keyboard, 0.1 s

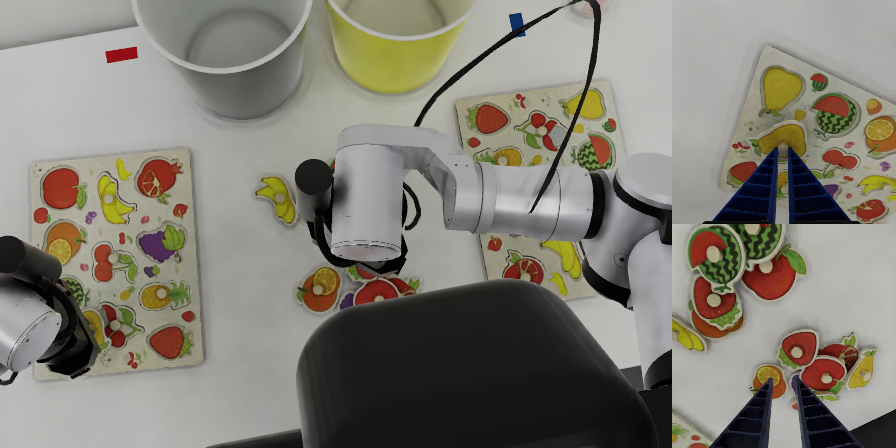R 23 1051 181, -1 100 1, 89 1 -46, 25. L -316 1058 93, 0 100 -1, -50 1 87, 11. Camera 1112, 0 98 21, 100 0 0

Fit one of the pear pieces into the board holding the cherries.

R> a7 f1 s4 e1 L> a5 f1 s3 q4 x11
